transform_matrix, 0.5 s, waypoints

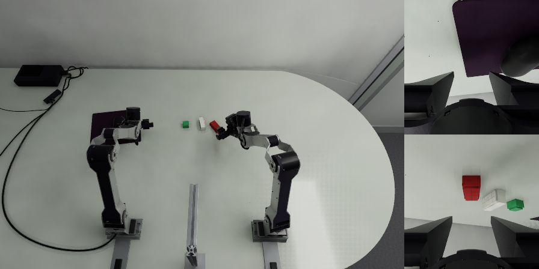R 464 -113 86, 65 46 -61, -58 82 0, 54. L 498 317 44, 67 20 -71, -16 98 13, 57. Camera -163 -13 1029, 52 0 -85, 2 -100 1
right matrix: -0.498 -0.578 0.646 0.464 -0.354 0.816 0.457 -0.113 -0.791 -0.001 -0.611 0.086; gripper: 0.054
left matrix: -0.720 -0.163 0.674 0.498 -0.030 0.978 0.204 0.317 -0.693 0.127 -0.710 0.044; gripper: 0.057

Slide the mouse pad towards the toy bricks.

right matrix: -0.497 -0.579 0.647 0.464 -0.354 0.816 0.457 -0.113 -0.792 -0.002 -0.611 0.086
left matrix: -0.719 -0.163 0.676 0.498 -0.031 0.979 0.203 0.321 -0.695 0.125 -0.708 0.025; gripper: 0.058
